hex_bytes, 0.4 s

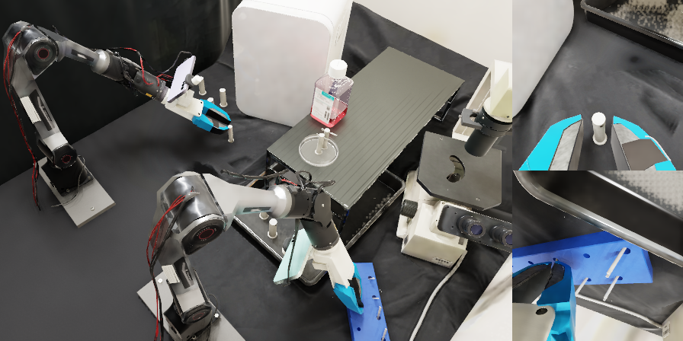R 222 863 303, 43 85 -31, 40 12 91, 2. L -89 838 829, 81 58 -5, -9 3 -100, 24. Camera 904, 0 79 62, 100 0 0

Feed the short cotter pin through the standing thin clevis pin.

7977DE76680E8047F9FFF8997F16B988D873839D34
